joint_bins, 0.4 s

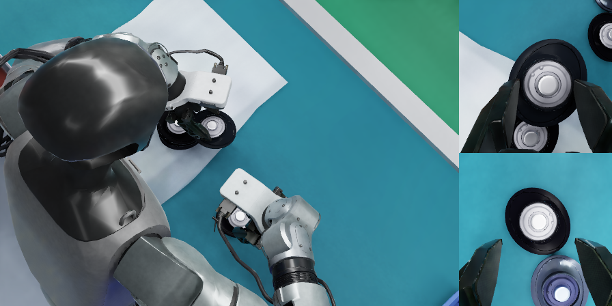R joints -44 -55 58 -19 5 29 53, 187 -82 55, -9 43 -90, 98 20 0, 58. L joints -30 43 -20 -36 -38 81 -18, 228 72 94, 27 -50 -82, -81 -58 9, 44. Camera -51 -319 1230, 22 27 -94, 78 -63 0

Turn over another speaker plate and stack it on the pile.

131 131 123 130 123 128 132 179 118 123 120 130 125 143 143 88
